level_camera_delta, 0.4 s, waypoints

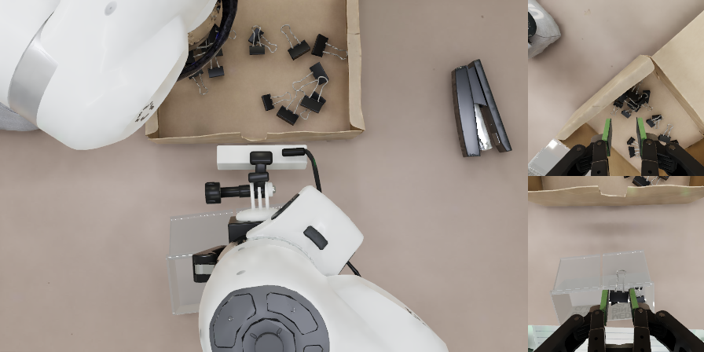R 7 715 -61, 0 100 7, 100 0 6, 25. L -78 698 167, -4 100 4, 58 -1 81, 35. Camera 805, 1 100 3, 100 -1 0

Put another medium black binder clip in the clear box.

R512515446499478501475 L615533513499491499501
